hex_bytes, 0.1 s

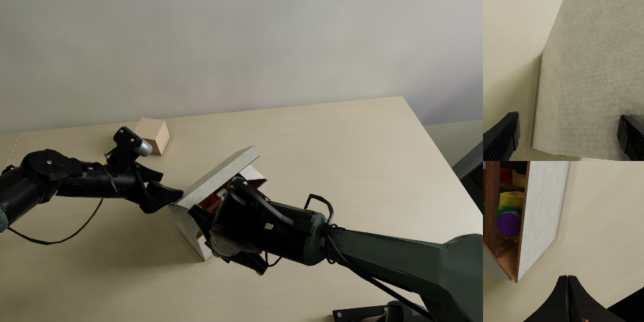R -36 531 169, -16 98 15, 78 22 -58, 0. L -157 504 287, 62 71 33, 67 -28 -69, 77. Camera 723, 0 82 57, 100 0 0

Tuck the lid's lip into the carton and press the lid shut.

8008008007FA8047FDFFF7B880284E760804771381
